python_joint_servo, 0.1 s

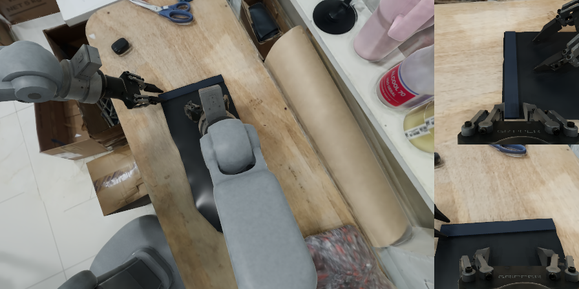R joints 27 86 -81 67 101 -31 -1, 620 213 19, 34 58 -74, 86 -51 -1, 70. L joints 114 17 -57 -107 -97 29 -1, 545 302 25, 57 -29 -77, -45 -89 1, 27. Camera 448 -1 622, 16 15 -97, 68 -73 0
right.servo_j([0.469, 1.497, -1.419, 1.165, 1.759, -0.538, -0.015])
right.gripper.move(0.070)
left.servo_j([1.989, 0.292, -0.998, -1.863, -1.693, 0.500, -0.022])
left.gripper.move(0.027)

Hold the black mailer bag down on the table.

left.servo_j([1.968, 0.300, -0.971, -1.863, -1.696, 0.493, -0.022])
